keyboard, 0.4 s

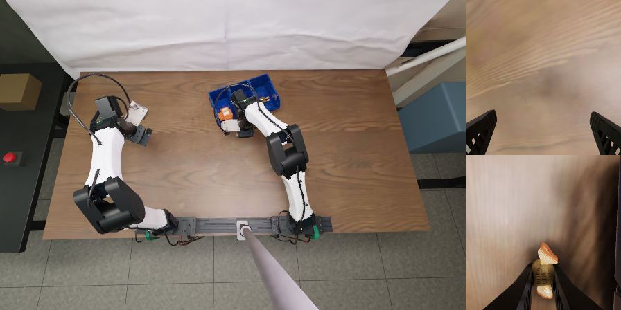R 38 897 379, -8 100 -1, -14 0 99, 20. L -391 761 337, -15 91 38, 90 29 -34, 93. Camera 913, -1 96 29, 100 1 0

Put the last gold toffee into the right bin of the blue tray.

R> d22 r55 w21 i9 q3 j2 x20
